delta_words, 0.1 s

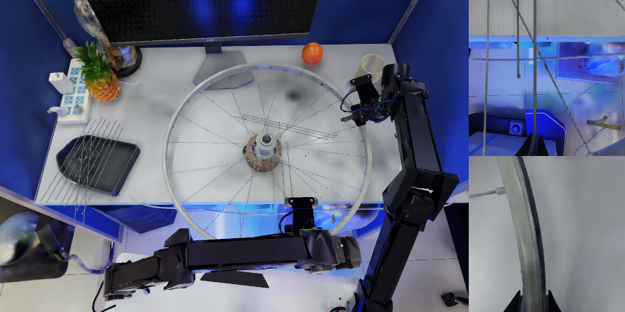R 346 804 487, -13 93 35, 94 0 34, 13. L 137 799 148, -1 89 45, 100 0 1, 1. Camera 886, -2 91 41, 100 2 0

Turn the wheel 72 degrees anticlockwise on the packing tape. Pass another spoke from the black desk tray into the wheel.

R right 0 tipaway 0 close 13 L left 1 down 1 away 37 tipaway 3 tipleft 1 close 1
